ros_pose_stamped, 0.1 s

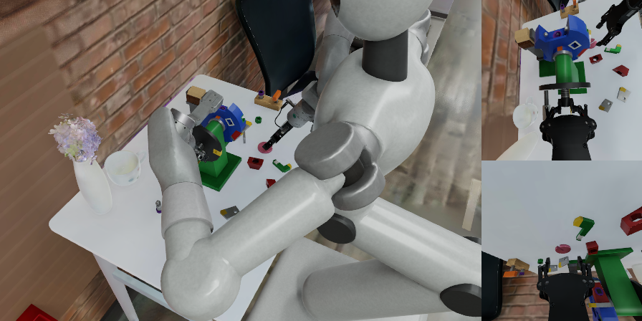R 286 -170 57, 49 -6 -87, 12 99 0, 70. L 416 71 156, 22 -52 -83, -97 -1 -25, 22. Camera -76 710 983, 32 -60 -73, -88 -47 0
right_pose: {position: {x: 0.2856, y: -0.1698, z: 0.0570}, orientation: {x: 0.057, y: 0.965, z: -0.015, w: 0.257}}
right_gripper: {position: 0.0696}
left_pose: {position: {x: 0.4160, y: 0.0715, z: 0.1557}, orientation: {x: 0.654, y: -0.697, z: 0.276, w: 0.104}}
left_gripper: {position: 0.0220}

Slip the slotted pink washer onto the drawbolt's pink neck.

right_pose: {position: {x: 0.2900, y: -0.1701, z: 0.0507}, orientation: {x: 0.056, y: 0.965, z: -0.015, w: 0.257}}
right_gripper: {position: 0.0706}
left_pose: {position: {x: 0.4161, y: 0.0691, z: 0.1566}, orientation: {x: 0.652, y: -0.697, z: 0.278, w: 0.106}}
left_gripper: {position: 0.0000}
